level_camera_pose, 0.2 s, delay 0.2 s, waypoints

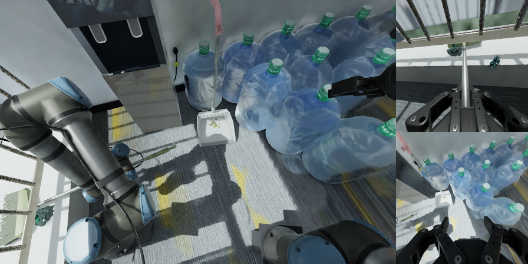R 365 339 281, 3 87 49, 100 0 -5, 88. L -619 874 169, -75 53 -40, -40 14 91, 23. Camera 1065, -4 88 47, 100 5 0
R591585320503587549600500495088 L345718292425553460460514591023

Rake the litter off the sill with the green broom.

L362718296422553466468513594000
